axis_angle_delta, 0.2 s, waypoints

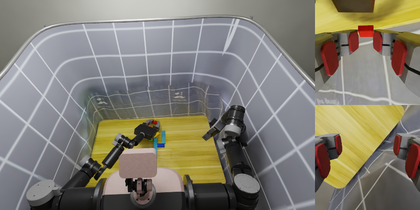R 421 -411 269, 30 -1 -95, 63 -75 21, 105. L 660 -42 49, 77 -37 -52, 45 89 2, 28. Camera -125 -63 1226, 64 0 -77, -3 -100 -2

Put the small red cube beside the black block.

right position: 0.0 0.0 0.0; rotation: 0.15 0.30 0.94 0.1; gripper: 10.6
left position: 0.2 0.2 0.0; rotation: 0.82 -0.57 0.04 0.7; gripper: 2.8
